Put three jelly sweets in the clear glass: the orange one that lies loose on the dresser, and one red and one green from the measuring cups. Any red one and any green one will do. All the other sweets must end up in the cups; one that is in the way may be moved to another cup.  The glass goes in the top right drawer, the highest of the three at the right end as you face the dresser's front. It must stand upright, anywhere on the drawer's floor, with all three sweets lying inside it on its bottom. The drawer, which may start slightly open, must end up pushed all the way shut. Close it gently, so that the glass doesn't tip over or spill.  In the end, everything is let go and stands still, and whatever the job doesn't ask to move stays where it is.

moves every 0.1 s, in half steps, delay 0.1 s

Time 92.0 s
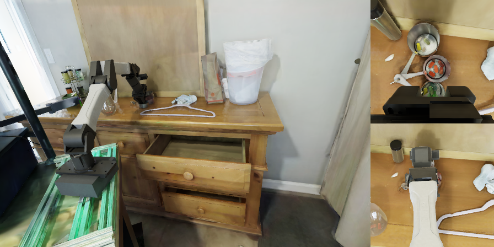C527 R426597520516587546598491483017

R501500493
R501500493
R501500493
R501500493
R501500493
R502500495
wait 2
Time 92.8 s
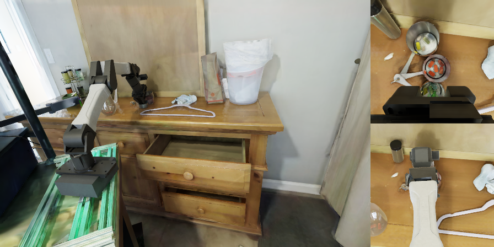C527 R426597519516588544598491483017

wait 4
R501498502502500499495
R501498502502500499495
hold
R497498499
R497498499500500500500
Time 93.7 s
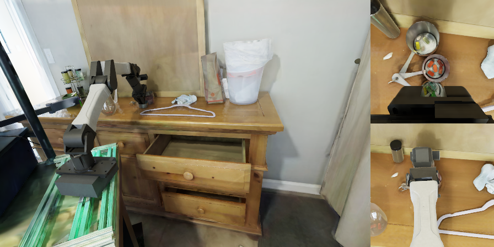C527 R426598518516588544598490483011

R498498497
R498496497
R498498497
R498496497
R498498497
R498496497
R498498497
R498498497
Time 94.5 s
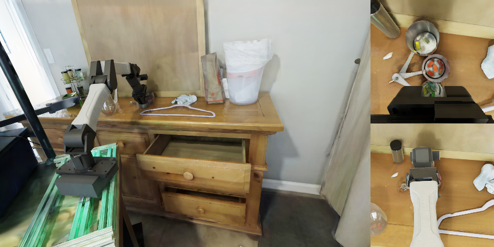C527 R426598518516588544598490483011

R498496497
R498498497
R498498497
R498498497
R498498497
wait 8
R499498498498500501495
R499498498498500501495
R500498500498500501495
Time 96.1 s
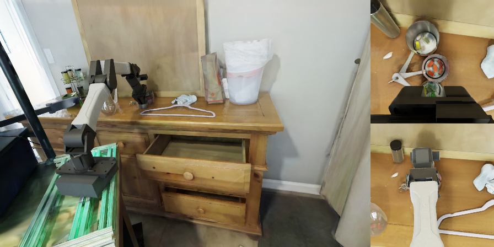C527 R426597518517588544598490483006

R499498503500500500495
R498498505501500502495
R500500509503500501495
R501500513504500500507
R502502515
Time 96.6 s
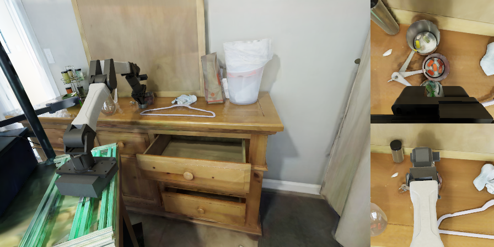C527 R426597516516590541598490483006

R503502517506500499500
R502504515
R502502515
R501502513
R502500515
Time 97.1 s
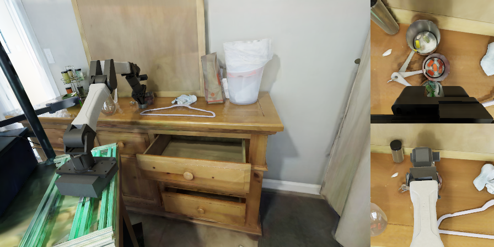C527 R426597516516590541598490483006

R501500513
R500500509
R501500506
hold
hold
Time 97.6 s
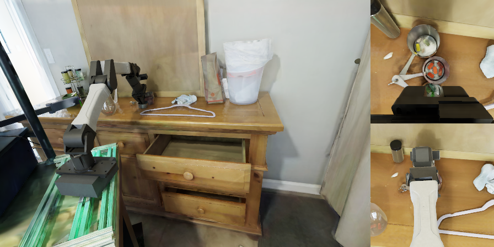C527 R426597518517588544598490483006

R500504496
R499504494
R499504494
R500504496
R500504496
R500504496
R500504496
R500502496
R500502496
R500502496
R500502496
R498502497
R500502496
R499486498501500502500
R501468502504500500500
R499452503509500500500
R501436506511500499500
R501420506515500498500
R500402509518500499500
R501384511521500497500
R501366511526500497500
R485356506524496498500
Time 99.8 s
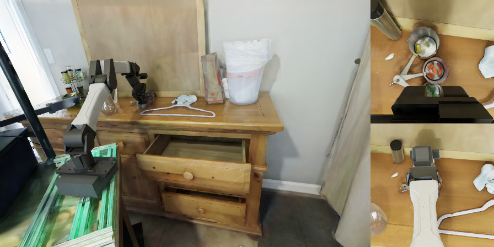C527 R426594519517587545598490483006

R468354500523492501500
R448366488520488503500
R425378480516482505500
R413394475513478507500
R408406474511476508500
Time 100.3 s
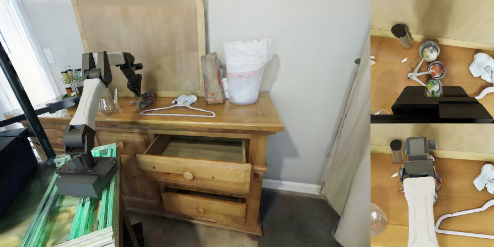C527 R419579517514584552599492487006

R410414470510478506500
R419420465508478507500
R417418466510478506500
R413416463511476508500
R416418464513476507500
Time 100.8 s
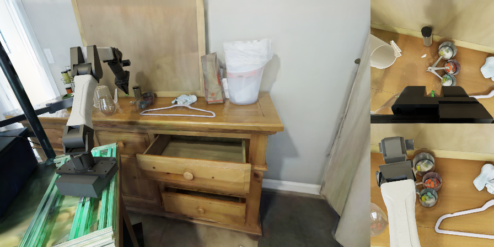C527 R404573513505584553600495499006

R412422464514476508500
R410426465514474508500
R414430472517476509500
R419434478517476509500
R429438484518478508500
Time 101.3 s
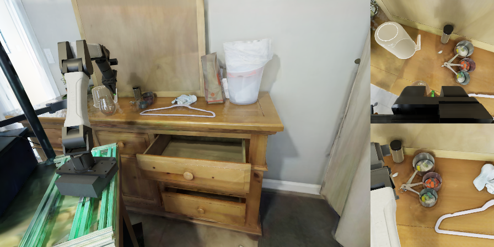C527 R388570505494586551599499512006

R440438490521480509500
R450438493520484507500
R462436501520486507500
R471442505520490507500
R478448505519492505500
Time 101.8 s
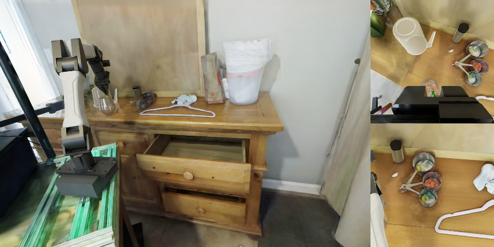C527 R380570502489585551598501519006

R480454504516492505500
R480456504516492505500
R478458505516492505500
R478462505514494504500
R480460504514494504500
